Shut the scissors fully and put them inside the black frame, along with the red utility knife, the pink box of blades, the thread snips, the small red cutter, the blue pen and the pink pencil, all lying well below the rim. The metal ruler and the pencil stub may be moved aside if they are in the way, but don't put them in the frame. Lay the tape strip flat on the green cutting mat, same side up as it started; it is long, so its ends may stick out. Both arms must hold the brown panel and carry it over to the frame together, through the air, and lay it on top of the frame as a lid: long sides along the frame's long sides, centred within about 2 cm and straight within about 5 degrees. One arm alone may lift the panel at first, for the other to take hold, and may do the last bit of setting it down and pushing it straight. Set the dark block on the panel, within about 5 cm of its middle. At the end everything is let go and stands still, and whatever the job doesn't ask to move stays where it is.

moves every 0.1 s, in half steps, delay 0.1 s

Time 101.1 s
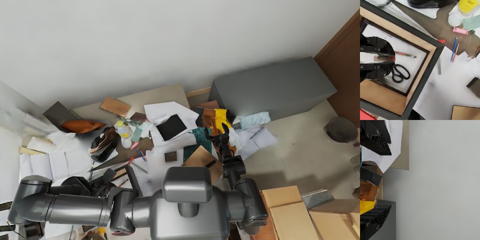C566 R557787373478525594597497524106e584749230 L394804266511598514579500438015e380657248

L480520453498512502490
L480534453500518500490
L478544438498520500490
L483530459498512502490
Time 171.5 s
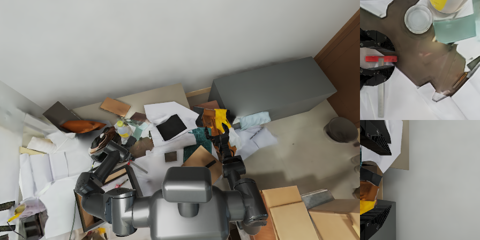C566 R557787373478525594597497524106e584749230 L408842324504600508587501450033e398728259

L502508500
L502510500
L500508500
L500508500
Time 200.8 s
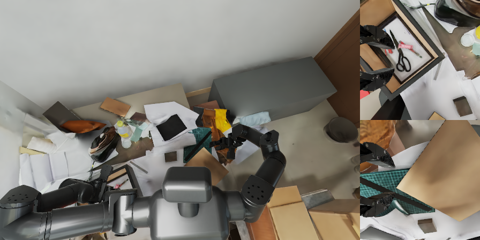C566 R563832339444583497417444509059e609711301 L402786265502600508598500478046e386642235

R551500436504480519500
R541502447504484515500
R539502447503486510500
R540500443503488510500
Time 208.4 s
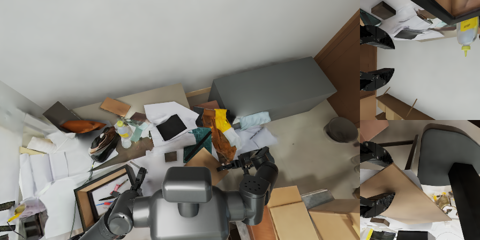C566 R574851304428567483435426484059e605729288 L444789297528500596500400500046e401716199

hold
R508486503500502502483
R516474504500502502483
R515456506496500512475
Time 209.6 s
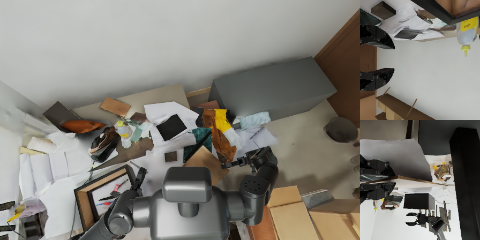C566 R574823304407531478470405493008e607727288 L444789297528500596500400500046e401716199

R488428496495500520493
R494448501496500514495
R471450506498510514495
R459444503500520514495
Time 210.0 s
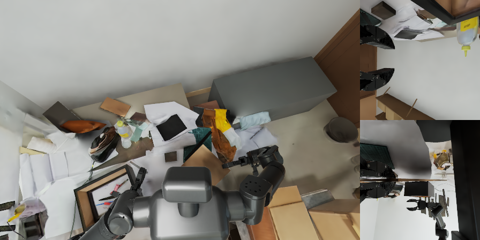C566 R571813303405523480478403496006e614721287 L444789297528500596500400500046e401716199

R466448501500516514495
R457454502500520512495
R443456504501530510495
R462462501499522510495
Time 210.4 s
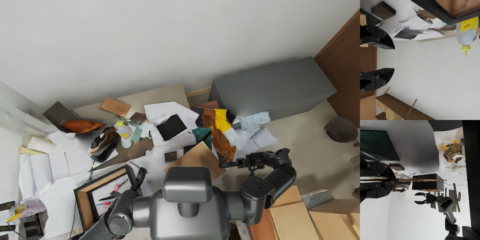C566 R563804304401516497484401498006e622714282 L444789297528500596500400500046e401716199

R462466495499522510495
R451466501501530508495
R444460496500536512495
R446464495501536510495
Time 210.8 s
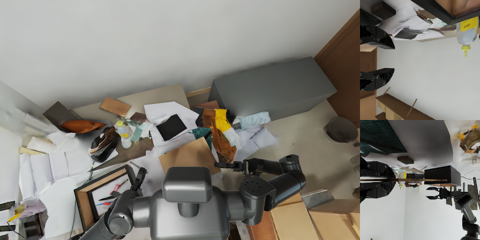C566 R555799304402511517489401500006e629710275 L444789297528500596500400500046e401716199

R450470493501536508495
R452472494501536510495
R454478494501536508495
R455482492501534508495
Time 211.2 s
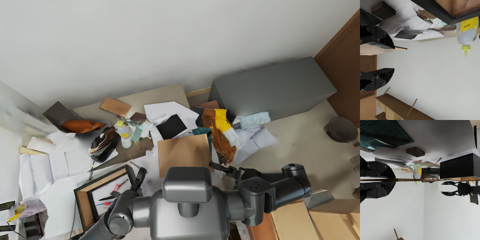C566 R546795305410507543493400501006e631710268 L444789297528500596500400500046e401716199

R457484492501534508495
R455484492501534506495e488538468
R461486493501530506495e486538468 L529502510
R469488494501526506495 L556504520
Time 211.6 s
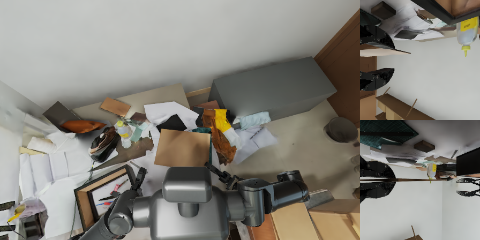C566 R540794304423505564495400502006e629716263 L445790297528500596500400500046e402717199

R470490496501524506495 L573502526
R476488497501514506495 L544498518
R476486497503514505495 L544498518
R477488503504520503495 L555504524
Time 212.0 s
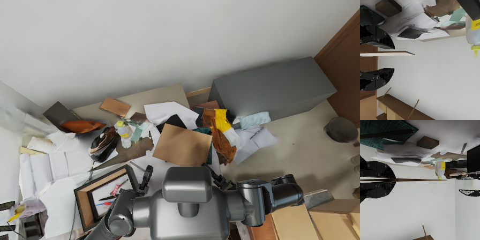C566 R537793304433504574496400502006e626722259 L456790301528500596500400500046e408723198

R470486498503520506495 L567502525
R476486497503514506495 L542500516
R482488500501512504495 L535502513
R484490502501512504495 L533504512
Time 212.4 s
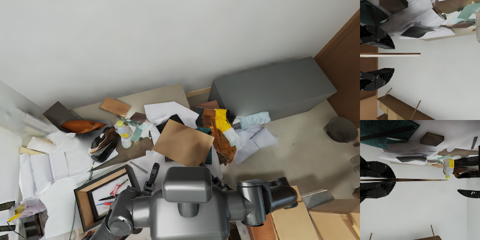C566 R534793304442503582497400502006e622728257 L466791305528500596500400500046e413728198

R482488502503510505495 L535502513
R484488502503508505495 L527504510
R488488502504506503495 L521502509
R488488502504506503495 L517502506
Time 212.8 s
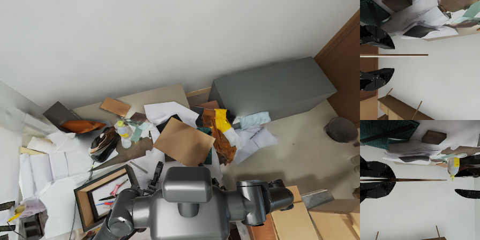C566 R532793304448503585498400502006e619731255 L472791307528500596499400500046e417731199

R488488502504504503495 L513502506
R490488501503504505495 L512502504
R492488503 L512502504
R492490503504502503495 L512502504
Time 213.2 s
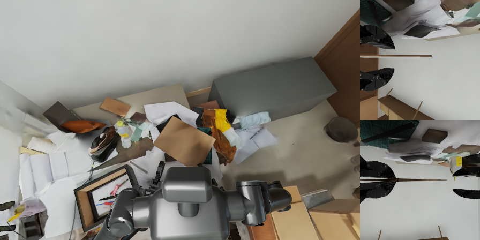C566 R530793304450502587499400502006e617733253 L474791308528500596500400500046e418732199

R494490503504504503495 L510502503
R492490501 L508502503
R492490501 L506502503
R495490503
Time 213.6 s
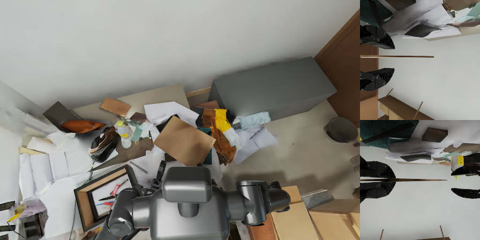C566 R530793303452502588499400502006e616734253 L475791308528499596499400500046e419733199

R495490503
R495490503
R495490503
R495492503
R498494502
R498496502
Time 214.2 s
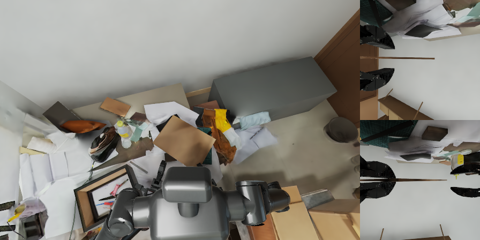C566 R530792304452501588500400501006e616734253 L475791308528500596500400500046e420733199

hold
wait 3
L504502529
L507504553500504500500
L505498555
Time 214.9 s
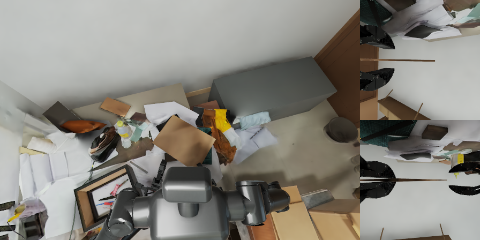C566 R529791304452500588500400500006e616734253 L477792313529500596499400501046e420735201

L504500545
L507500537
L508498533
L505500523
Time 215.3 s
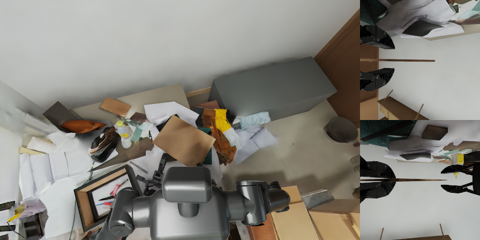C566 R529791304452500588500400500006e616734253 L478792321529500596500400500046e421738206

L506500519
L506500517
L506498515
L505500511
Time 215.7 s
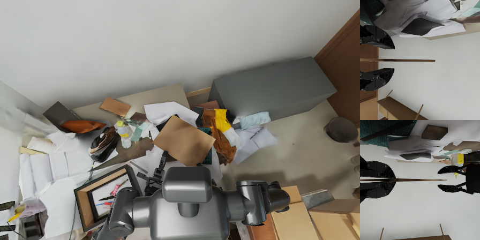C566 R529791304452500588500400500006e616734253 L478792324529500596500400500046e422740208

L505500509
L505500509
L505500509
L505500509
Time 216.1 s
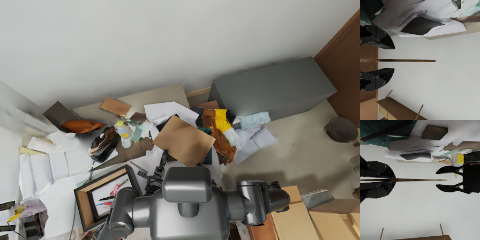C566 R529791304452500588500400500006e616734253 L479792326529500596500400500046e423741209

L503500506
L502498502500502500460
L500500500500502500460
L500498500500500500463
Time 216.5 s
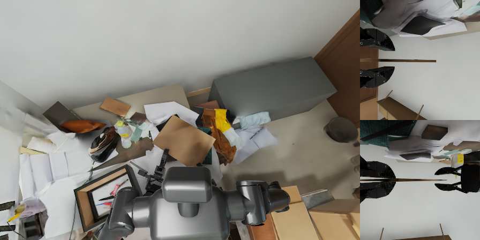C566 R529791304452500588500400500006e616734253 L480792327530500595500400500018e423741210

L500498500500500500483
L498500500500500500495
L498500500500500500495
L500500500500500500495
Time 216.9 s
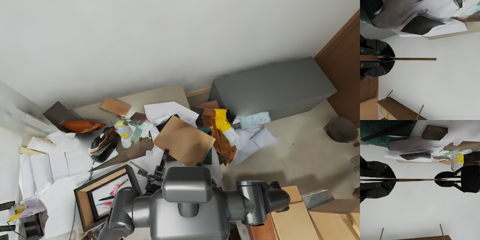C566 R529792304452500588500400500006e616734253 L480792327530500595500400500006e422740208

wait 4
R483500490500494500495 L477500479500494500495
R464500479500488500495 L455500458500488500495
R457502472498486500495 L445504446498486500495
R457502474498486500495 L447504446498486502495
R455502474500486500495 L444502448500486502495
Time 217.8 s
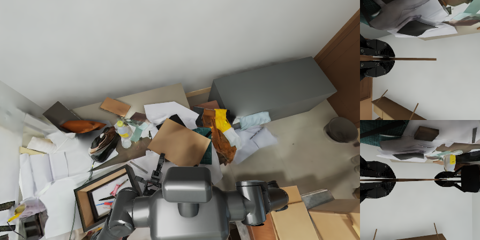C566 R522791299444500583500400501006e614736254 L470792318521500598499400500006e421736203

R457502476500486498495 L446502448500486500495
R455502476500486498495 L446504448498486500495
R455502476500484500495 L446502448498484502495
R457502476500486500495 L448502449500486502495
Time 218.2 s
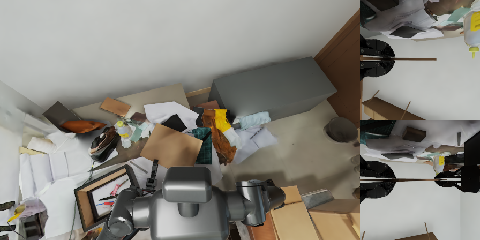C566 R513791295436500577500400500006e612738256 L460792308511500599500400500006e421731196

R455502476500486500495 L448502449500486500495
R453502475498486500495 L444504448498484500495
R455502478498486500495 L448504451498486502495
R455500478500486500495 L450502449500486502495
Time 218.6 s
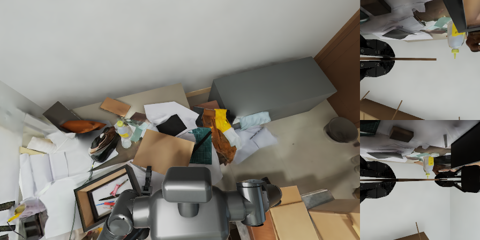C566 R504791290429500570500400501006e608740259 L450792298501500600499400500006e421726190

R453502477500484498495 L447502446500484500495
R455504476500486498495 L451506447498486500495
R455504476500486500495 L453504447498486502495
R453504475500484500495 L451504445500484502495
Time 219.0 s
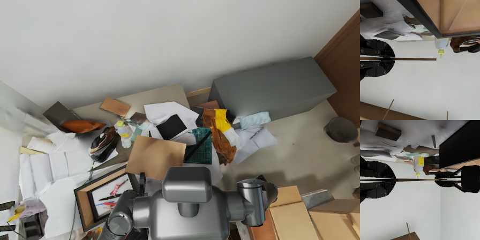C566 R494791285422500563500400500006e605741261 L440792288491500600499400500006e421721186

R457504476500486500495e485508504 L453506447500486500495
R455504474498486500495e484508502 L453506447498486500495
R453504473498486500495 L451506445498484502495
R455504476500486498495 L455504447500486502495
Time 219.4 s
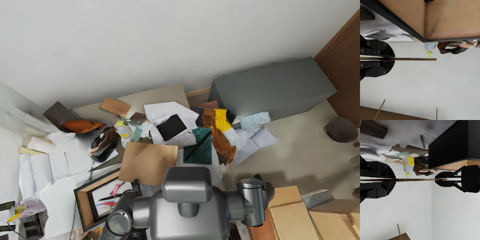C566 R485792280416500554500400500006e601743263 L431792277481500598499400500006e423717182

R455504474500486498495 L455506447500486502495
R451504471500486500495 L453506443498484502495
R455506472500486500495 L457506446498486502495
R455504472500486500495 L455506443498486500495
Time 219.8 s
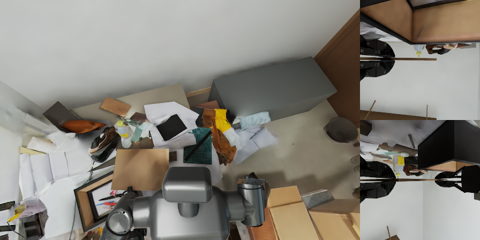C566 R476792275411500546500400500006e596745266 L422793267471500596499400500006e424714179

R452504469500484500495 L454506439500486500495
R456504470500486500495 L457506444500486502495
R455506472500486498495 L459506446498486502495
R452508469498486498495 L455508441498484502495
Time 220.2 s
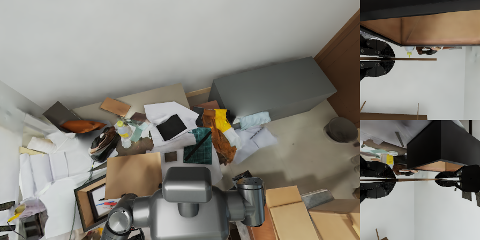C566 R467793270407500537500400500006e590747268 L414794256463500593499400499006e426711177

R456506470498488500495 L459506444498486502495
R456506470500486500495 L459506444498486502495
R452506467500484500495 L456508438500484502495
R456508470500486500495 L461508444500486502495
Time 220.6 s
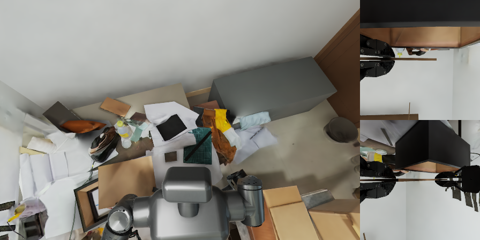C566 R457794264404500527500400500006e584748270 L406794245453499588499400499006e428710176

R456508470498488498495e470508496 L461508444498486502495
R450508467498486498495e467508493 L456508440498484502495
R454506470498488500495 L461506444498486502495
R452506469500488500495 L459506446498486502495
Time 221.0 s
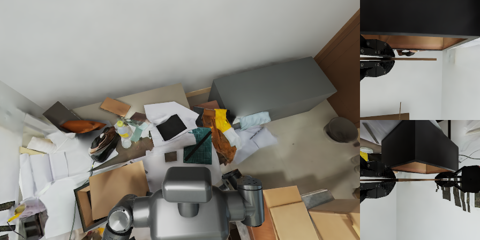C566 R448795258402500518500400500006e577750270 L399796234445500584499400499006e429710175

R452506469500488500495 L459506444498484500495
R455506472500488500495 L463506449500486502495
R474504484500492500495 L478504469500492502495
R477504489498494498495e492504487 L481506475498494502495
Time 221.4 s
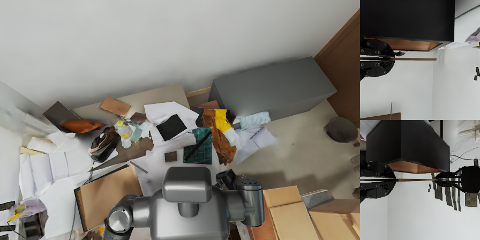C566 R440796253401500510500400499006e571751270 L393796225439500579499400499006e431710175

R478504487498494498495e492506483 L479504473498492500495
R478504487 L479504473498492502495e515502496
R482502487498496500495 L481502477500494502495e515504496
R483502490 L485504480
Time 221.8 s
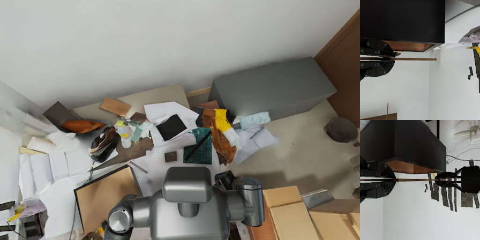C566 R436797250400500506500400500006e568751269 L390797221436500577499400499006e432710175

R487502494500498500495 L486502486498496502495
R488502496 L488502486
R491502495498498500495e500504482 L490502486498496500495
R491502495e503506480 L492502487
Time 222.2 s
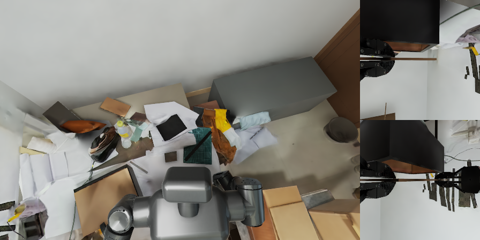C566 R434797249400500504500400499006e566751268 L388797219434500576499400499006e432711175

R492502497 L492502487500496502495
R493502495498498498495 L492502487
R494502499 L493502491
Re501502492 L495500495
